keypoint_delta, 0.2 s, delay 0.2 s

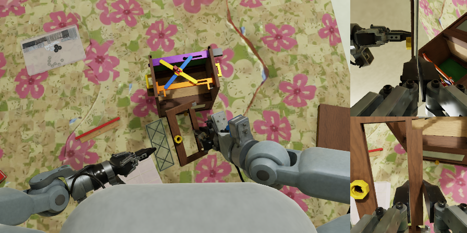R 66 951 210, -46 78 42, 85 26 45, 17. L -62 918 146, 86 26 45, -45 79 41, 3. Camera 1200, 0 97 26, 100 0 0

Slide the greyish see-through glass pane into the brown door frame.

R500500500514503508485495493 L509502504502497499498504503
